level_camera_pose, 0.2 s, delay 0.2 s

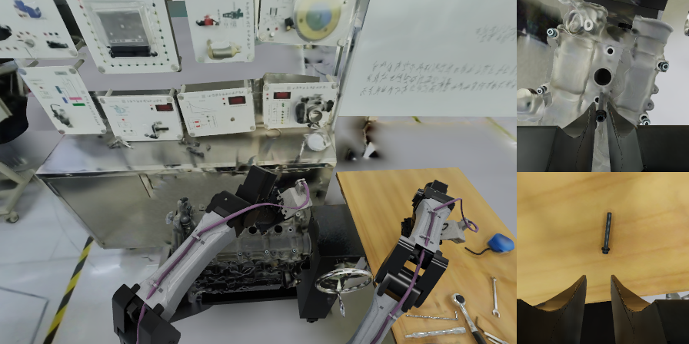R 488 797 447, 32 95 1, -21 8 -97, 23. L 42 631 421, 57 72 41, 31 27 -91, 10. Camera 888, -1 72 70, 100 1 0
R622699362532595501479508403023 L510658355557572541531527409010

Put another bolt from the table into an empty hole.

R628708359538592489472500404024 L506662358550575543540524411000
